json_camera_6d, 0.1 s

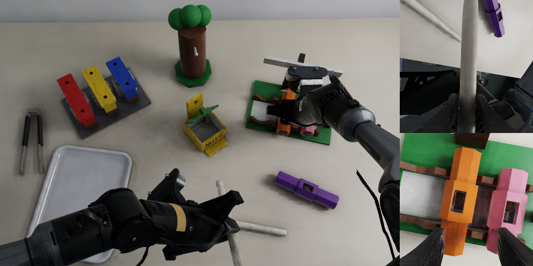R 230 -43 868, 2 6 100, 100 5 -2, 47. L 46 164 628, 65 25 72, 66 -65 -37, 14. Camera 856, 0 -41 -91
{"right": {"position": [0.230, -0.043, 0.868], "rotation": [0.047, -0.997, 0.060, 0.999, 0.045, -0.021], "gripper": 0.047}, "left": {"position": [0.046, 0.164, 0.628], "rotation": [-0.379, -0.715, 0.587, 0.660, -0.654, -0.370], "gripper": 0.014}}

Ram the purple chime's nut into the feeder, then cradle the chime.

{"right": {"position": [0.241, -0.026, 0.849], "rotation": [-0.154, -0.986, 0.057, 0.986, -0.149, 0.071], "gripper": 0.046}, "left": {"position": [0.047, 0.164, 0.628], "rotation": [-0.379, -0.715, 0.587, 0.659, -0.654, -0.370], "gripper": 0.000}}
